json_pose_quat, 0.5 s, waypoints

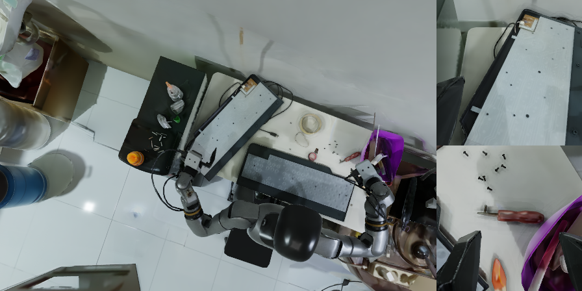R 305 -234 130, 53 22 -82, 74 -60 31, 53. L 170 347 172, 95 -8 -31, -7 -100 4, 82. Camera 75 248 1243, 10 5 -99, 35 -94 -1
{"right": {"position": [0.305, -0.234, 0.130], "rotation": [0.025, 0.843, 0.446, 0.299], "gripper": 0.053}, "left": {"position": [0.170, 0.347, 0.172], "rotation": [0.038, 0.809, -0.017, 0.587], "gripper": 0.082}}

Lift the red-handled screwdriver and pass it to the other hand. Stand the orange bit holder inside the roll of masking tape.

{"right": {"position": [0.312, -0.217, 0.116], "rotation": [0.106, 0.767, 0.595, 0.214], "gripper": 0.040}, "left": {"position": [0.131, 0.392, 0.186], "rotation": [-0.026, 0.811, 0.074, 0.579]}}
